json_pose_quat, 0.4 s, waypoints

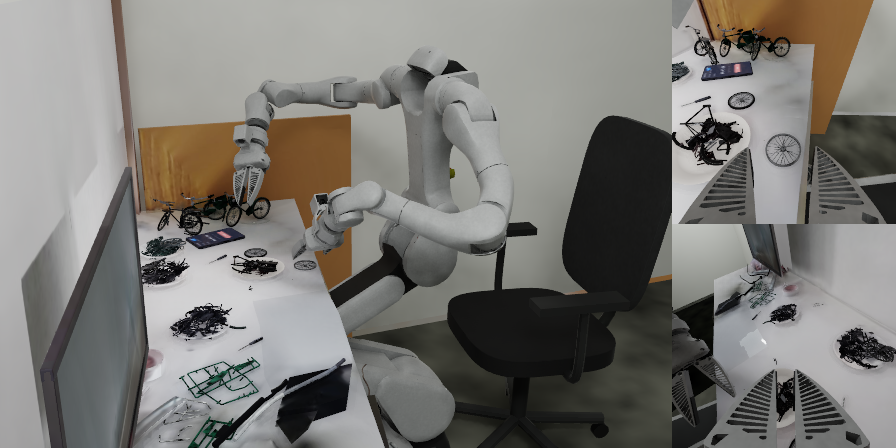R 466 -178 189, 33 70 -63, 81 -56 -20, 21. L 319 -50 61, 2 -77 -64, -100 -3 0, 81. Camera 884 1682 809, -33 -88 -34, -94 35 0
{"right": {"position": [0.466, -0.178, 0.189], "rotation": [0.275, -0.818, -0.382, -0.331], "gripper": 0.021}, "left": {"position": [0.319, -0.050, 0.061], "rotation": [0.297, 0.649, -0.631, 0.303], "gripper": 0.081}}

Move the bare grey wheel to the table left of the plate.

{"right": {"position": [0.477, -0.167, 0.183], "rotation": [0.282, -0.806, -0.416, -0.313]}, "left": {"position": [0.321, -0.061, 0.053], "rotation": [0.294, 0.650, -0.632, 0.304], "gripper": 0.082}}
